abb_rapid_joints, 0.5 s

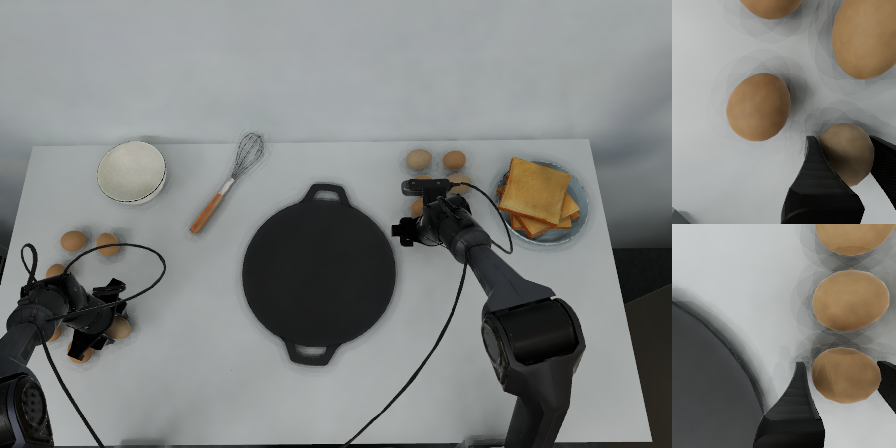R joints 13 117 -74 -6 39 17, 416 -216 21, 21 -1 -98, -1 -100 1, 59. L joints 17 98 -44 -1 41 -49, 249 373 23, -2 0 -100, 91 -41 -2, 41. Camera 67 -48 985, 36 1 -93, -2 -100 -1
T_ROB_R: MoveAbsJ [12.6,116.9,-74.3,-5.7,38.5,17.3], vmax, fine, tool0;
T_ROB_R: g_MoveTo 59.1;
T_ROB_L: MoveAbsJ [17.3,98.0,-44.4,-1.3,40.7,-49.3], vmax, fine, tool0;
T_ROB_L: g_MoveTo 40.8;

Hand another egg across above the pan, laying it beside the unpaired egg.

T_ROB_R: MoveAbsJ [14.3,106.1,-77.1,5.6,48.4,24.7], vmax, fine, tool0;
T_ROB_R: g_MoveTo 58.2;
T_ROB_L: MoveAbsJ [11.0,82.2,-43.9,-11.9,45.6,-38.2], vmax, fine, tool0;
T_ROB_L: g_MoveTo 36.0;
